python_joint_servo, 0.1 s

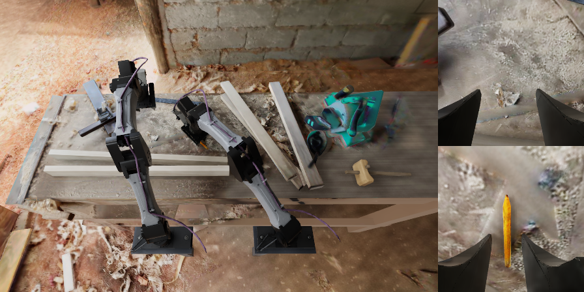R joints 39 150 139 -64 -2 -6, 411 106 16, 19 19 -96, 71 -70 0, 34. L joints 12 131 129 -59 3 5, 516 332 131, 48 4 -88, 11 -99 1, 62. Camera -98 6 953, 46 1 -89, 0 -100 -1
right.servo_j([0.685, 2.614, 2.425, -1.114, -0.031, -0.106])
right.gripper.move(0.034)
left.servo_j([0.211, 2.288, 2.247, -1.033, 0.060, 0.085])
left.gripper.move(0.062)

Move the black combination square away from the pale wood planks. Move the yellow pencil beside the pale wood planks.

right.servo_j([0.684, 2.442, 2.327, -1.112, -0.026, -0.109])
